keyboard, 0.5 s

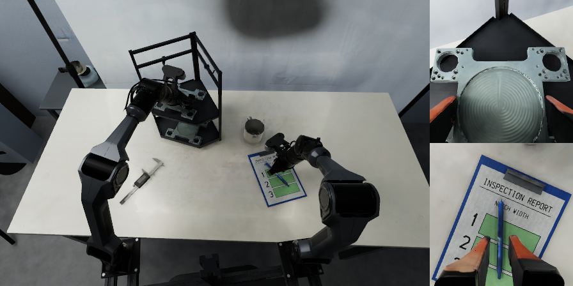R 224 851 413, -18 96 20, 80 2 60, 23. L -144 709 627, 21 81 55, 93 1 -37, 94. Camera 920, -2 86 52, 100 2 0

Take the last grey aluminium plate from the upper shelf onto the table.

L> x12
